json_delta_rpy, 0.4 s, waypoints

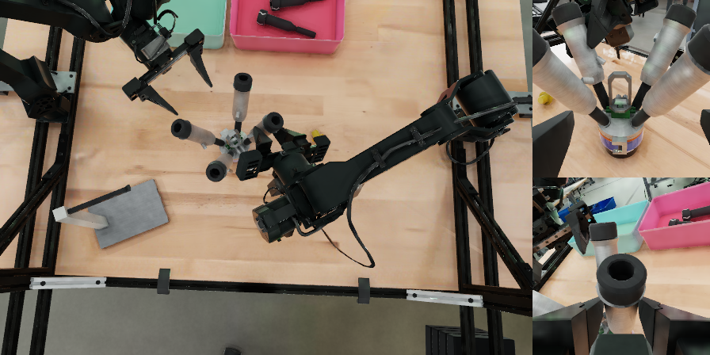R -71 -9 145, 78 50 -38, 34 -85 -41, 30. L -10 135 145, -69 -67 -26, -70 72 0, 79. Camera -309 -16 884, 20 0 -98, 4 -100 0

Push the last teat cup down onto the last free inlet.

{"right": {"position": {"x": -0.5, "y": 0.3, "z": -0.6}, "rotation": {"roll": -0.5, "pitch": -0.1, "yaw": 0.2}, "grip": 0.66}, "left": {"position": {"x": -0.3, "y": 0.0, "z": 0.1}, "rotation": {"roll": -0.2, "pitch": -0.1, "yaw": -0.2}, "grip": 1.00}}
